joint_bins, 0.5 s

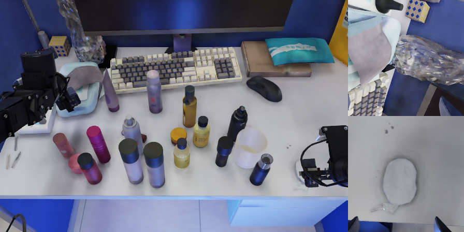R joints -12 79 50 -33 -8 -14, 322 -340 83, 44 4 -90, 9 -100 0, 72. L joints 0 107 77 2 -12 -107, 553 333 161, 85 18 -49, 42 31 85, 87. Camera 5 -2 710, 60 3 -80, 4 -100 -1

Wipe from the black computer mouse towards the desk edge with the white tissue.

133 163 122 170 129 131 208 128 128 128 128 128 128 255
